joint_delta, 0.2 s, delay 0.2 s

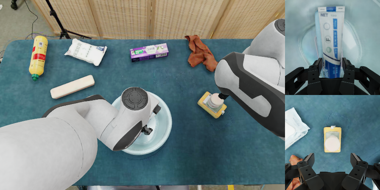R joints -13 9 7 -124 -1 133 79, 553 -301 197, 0 0 -100, -79 62 0, 75. L joints -17 14 -11 -143 7 156 -43, 415 27 64, 0 0 -100, -58 -82 0, 43. Camera 244 -9 852, 37 3 -93, 9 -100 0

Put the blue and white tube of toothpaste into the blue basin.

R500500500500500500500499 L506462491501472458522510
